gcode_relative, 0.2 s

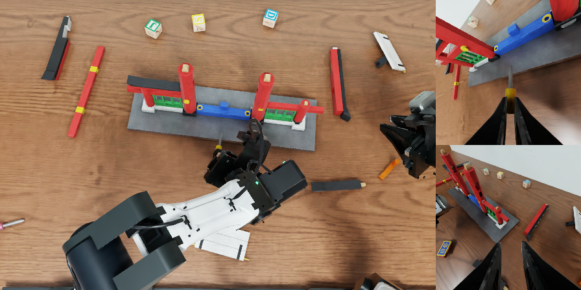R 308 -277 220, 67 55 -50, 64 -77 0, 25. L 295 24 78, 72 32 -62, -19 -76 -62, 11. Camera 31 37 885, 33 -1 -94, 1 -100 1

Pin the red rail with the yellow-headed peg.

T1 G91 G1 X0.0 Y0.0 Z0.0 A0.0 B0.0 C0.0 S26.3
T2 G91 G1 X3.0 Y-23.5 Z3.5 A2.7 B-0.1 C0.6 S0.0
